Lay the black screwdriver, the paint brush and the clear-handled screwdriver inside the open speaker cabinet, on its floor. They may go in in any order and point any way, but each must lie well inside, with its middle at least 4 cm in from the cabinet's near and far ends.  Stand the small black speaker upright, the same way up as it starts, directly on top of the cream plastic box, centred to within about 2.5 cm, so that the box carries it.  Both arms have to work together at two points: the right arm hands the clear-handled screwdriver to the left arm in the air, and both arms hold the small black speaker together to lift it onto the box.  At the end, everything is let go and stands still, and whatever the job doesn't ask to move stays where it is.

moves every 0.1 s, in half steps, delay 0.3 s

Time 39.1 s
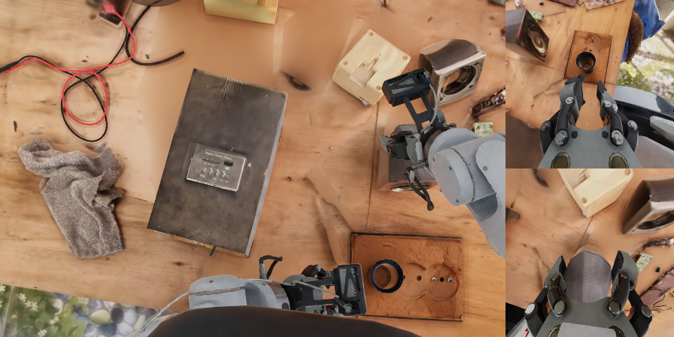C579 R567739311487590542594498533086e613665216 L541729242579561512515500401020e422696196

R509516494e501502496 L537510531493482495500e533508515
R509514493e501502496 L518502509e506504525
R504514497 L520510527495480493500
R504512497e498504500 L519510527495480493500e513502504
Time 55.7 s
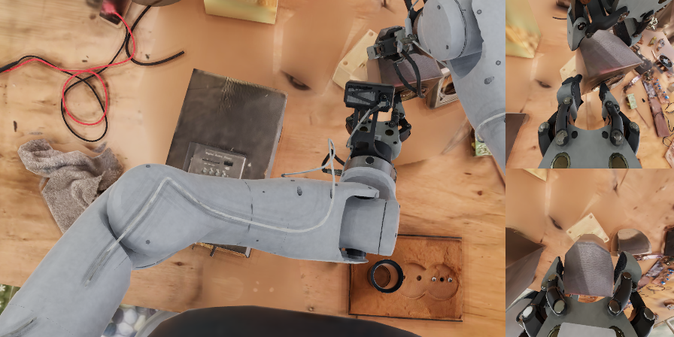C579 R557718345489596527595503530095e585652250 L554722325525541588596476484029e469657265

R495498509 L496496513
L501496504
L501496504
L501496504
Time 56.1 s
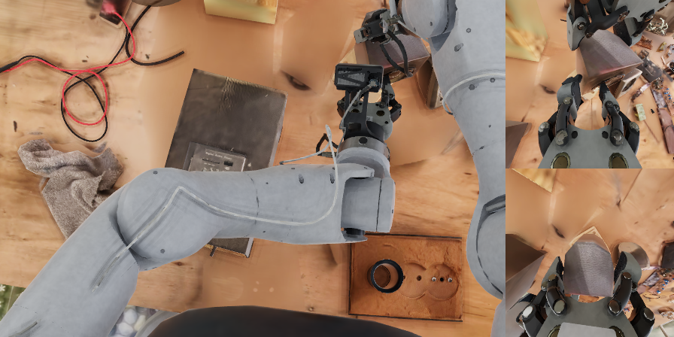C579 R554719351488596527594503533096e574650256 L551723331521541589596476488029e471656264

L501496504
L501496504
L501496504
L501496504
L501496504
L501496504
L501496504
L501494504
R498504500 L499502504
R498512502 L499510504
R498514502 L499512504
R500514500 L498510502
R500510500 L500508502
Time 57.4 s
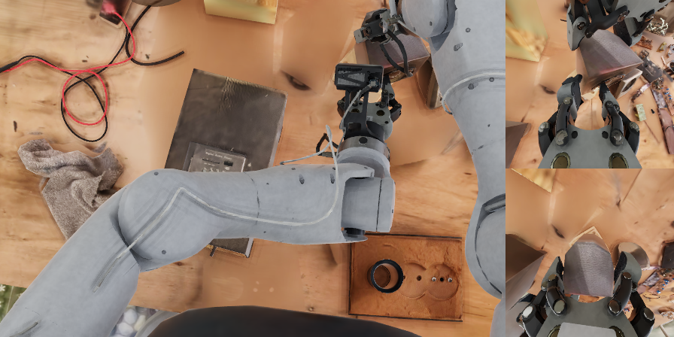C579 R554720351488596527594503533096e574650256 L551724331521540589596476488029e472657263

R500510500 L500508502
R500506502 L500504502
hold
hold
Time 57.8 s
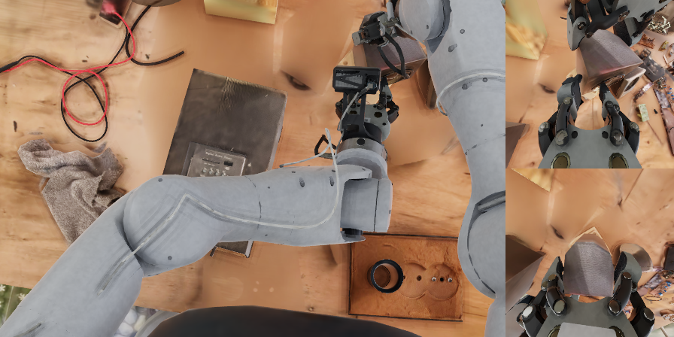C579 R554723351488596527594503533096e572651256 L551727331521540589596476488029e472658262

hold
hold
R502500500500500500523 L500498502502500498527
R502500500500500500523 L500498502502500498527
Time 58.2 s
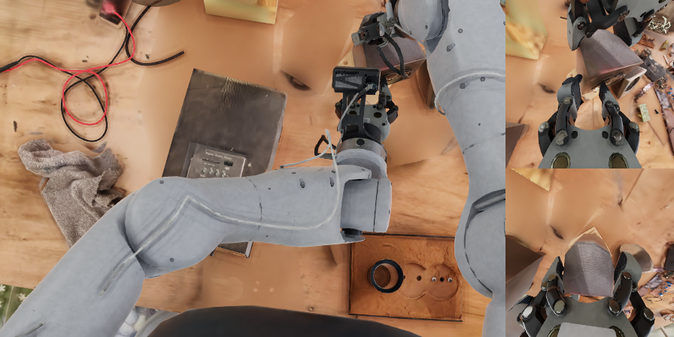C579 R554723351488596526594503533096e571651256 L551727331521540589596476488029e473658262

R504500499500500500519 L498500500500500500517
R508500501
R508500501
R510500500
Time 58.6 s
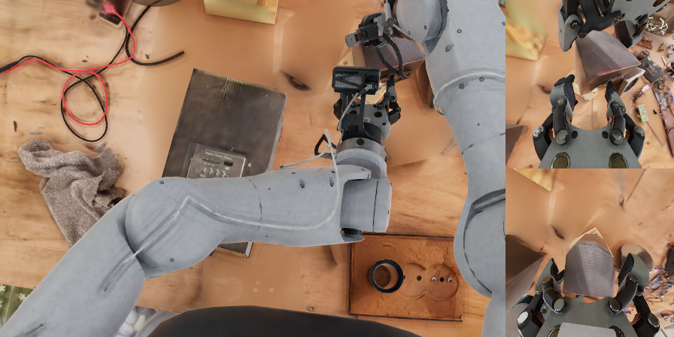C579 R553723351487596526594503534117e571651256 L551726331522539589596475487055e472659262

R510498500
R511480502 L496494490
R512464502 L492490477
R517446503 L492486463500504500500
R525440502 L491482457500506500500
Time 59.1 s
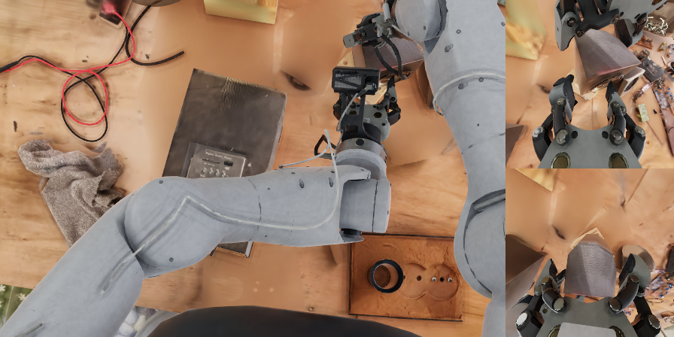C579 R552721351487596526594504534117e573650256 L550726330522539589596476487055e470658263

R546444499 L491480453498510500500
R564450496 L490478451498512500500
R564464496 L492482461500510500500
R552474498 L495486468500508498500e488476516
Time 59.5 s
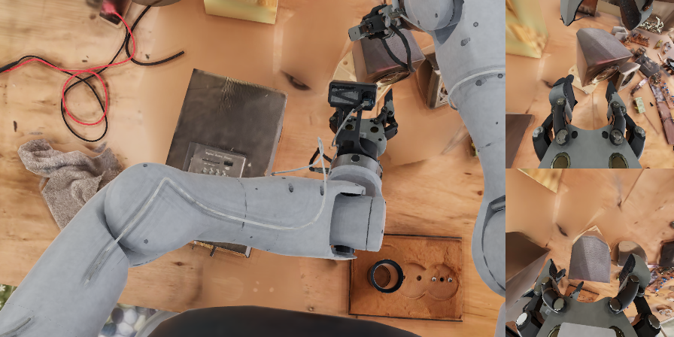C579 R555712350487596526594504534117e577648255 L549723322525539588596476483055e466657266

R532486497 L496494485e498478511
R520492499 L498496498
R512496500
R511498502
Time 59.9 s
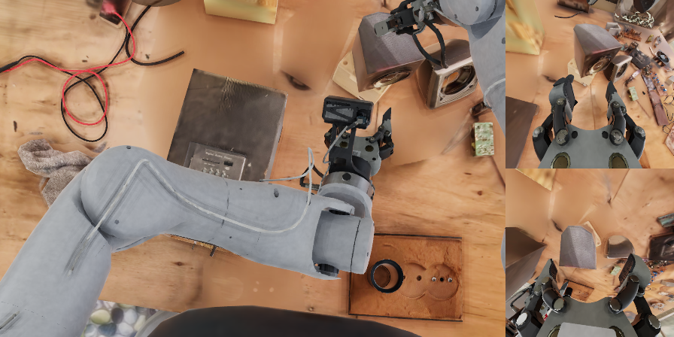C579 R563707349487596526594504534117e583646254 L548720316530539587594475478055e462654270

R511498502
R508498501
R506498501
R506498501
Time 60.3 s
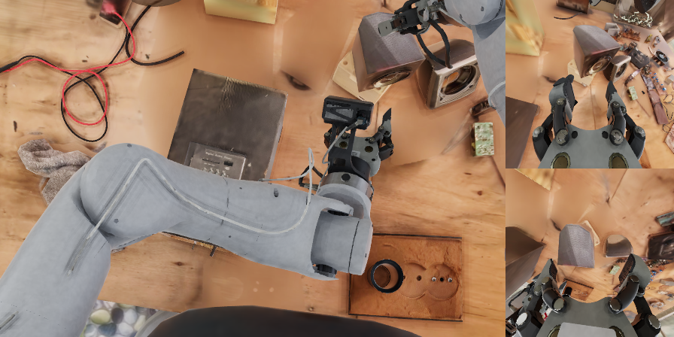C579 R564707349487596526594504533117e583646253 L547720316531539587594476478055e462653270

R508498501
R508498501
R508498501
R508498501
R508498501
R506498501
hold
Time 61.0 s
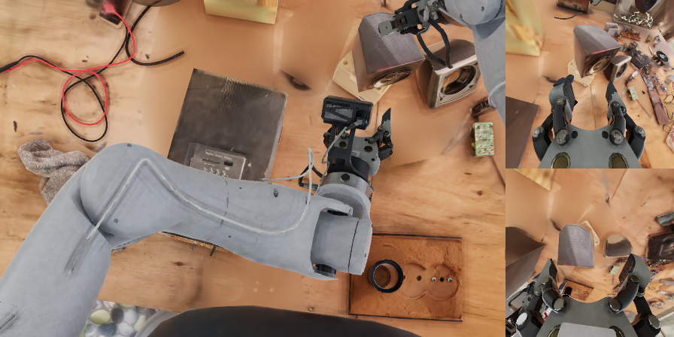C579 R564707349487596526594504533117e583646253 L547720316530539587594476478055e462653270

hold
hold
hold
hold
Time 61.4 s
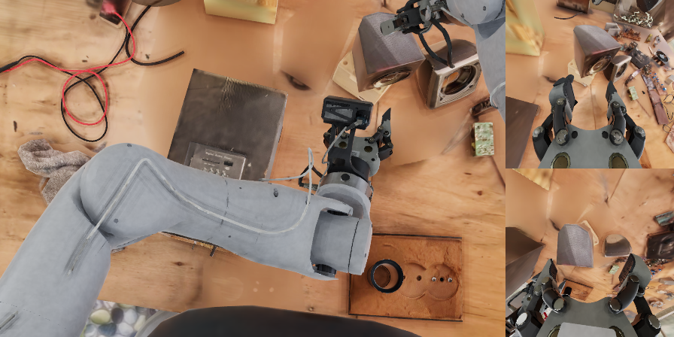C579 R564707349488596526594503533117e584646253 L547720316530539587594476478055e462653270

hold
hold
hold
hold
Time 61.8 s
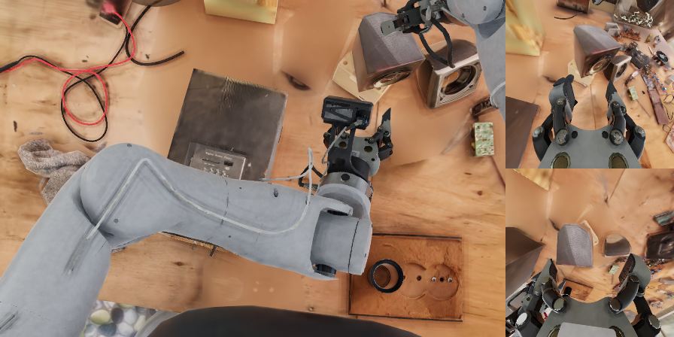C579 R564707349488596526594503533117e584646253 L547720316530539587594476478055e462653270

hold
hold
hold
hold
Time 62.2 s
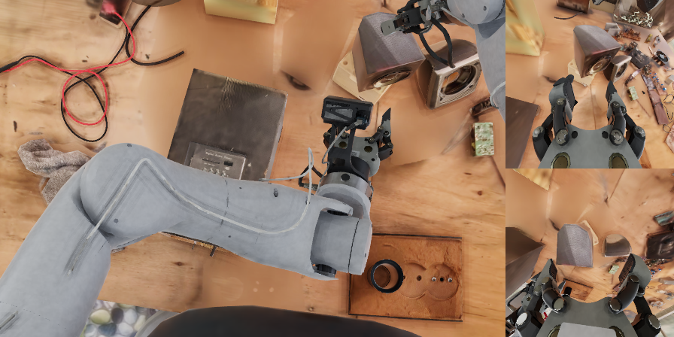C579 R565707349488596526594503533117e584646253 L547720316530539587594476478055e462653270

hold
hold
hold
hold
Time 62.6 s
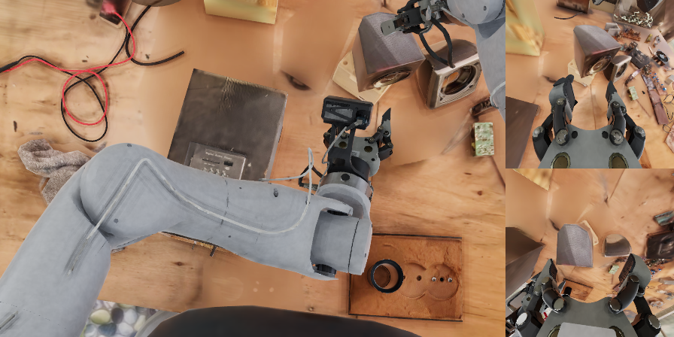C579 R565707349488596526594503533117e584646253 L547720316530539587594476478055e462653270

done
